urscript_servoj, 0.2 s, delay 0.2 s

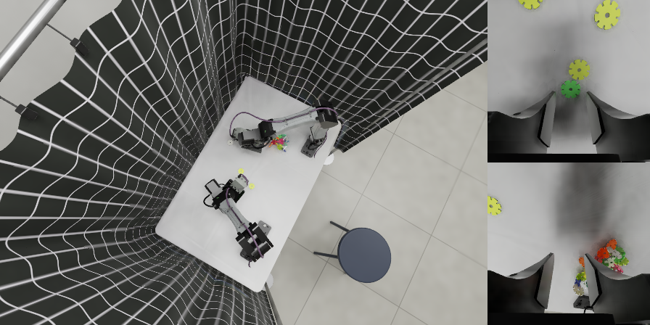R joints 43 97 73 -52 8 23, 247 -93 90, 28 6 -96, 33 -94 4, 44. L joints -19 88 49 -46 29 78, 222 176 33, -9 -48 -87, -99 16 1, 44. Camera 118 252 1385, 10 -18 -98, -85 -52 1
servoj([0.7575, 1.6857, 1.2711, -0.9051, 0.1471, 0.3934]) # right
rq_move(126) # right
servoj([-0.3395, 1.5358, 0.8553, -0.7958, 0.5021, 1.3644]) # left
rq_move(126) # left

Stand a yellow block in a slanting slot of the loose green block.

servoj([0.9919, 1.5154, 0.8343, -0.0171, 0.3032, 0.2211]) # right
